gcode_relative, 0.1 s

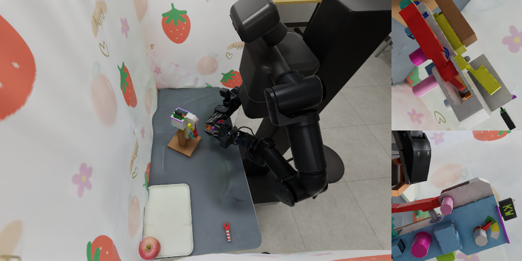R 180 -22 144, 77 64 0, 60 -72 -34, 7. L 204 24 165, 78 -59 -20, -19 -54 82, 29. Camera 323 575 956, -5 -56 -83, -100 10 0

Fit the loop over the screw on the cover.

T1 G91 G1 X0.0 Y0.0 Z0.0 A0.0 B0.0 C0.0 S0.0
T2 G91 G1 X0.0 Y0.0 Z0.0 A0.0 B0.0 C0.0 S0.0
